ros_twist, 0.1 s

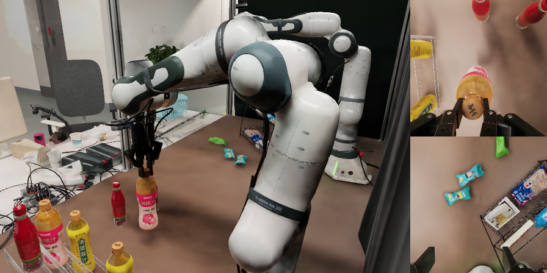R 499 -444 443, -17 -5 -98, 6 -100 4, 88. L 470 414 299, -2 3 -100, -16 -99 -2, 30. Camera -169 1082 762, 49 -80 -35, -85 -53 0

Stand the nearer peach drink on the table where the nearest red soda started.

right_twist: {linear: {x: 0.000, y: 0.000, z: 0.000}, angular: {x: 0.00, y: 0.00, z: 0.00}}
right_gripper: {position: 0.088}
left_twist: {linear: {x: -0.022, y: -0.063, z: -0.111}, angular: {x: 0.02, y: 0.02, z: 0.03}}
left_gripper: {position: 0.000}
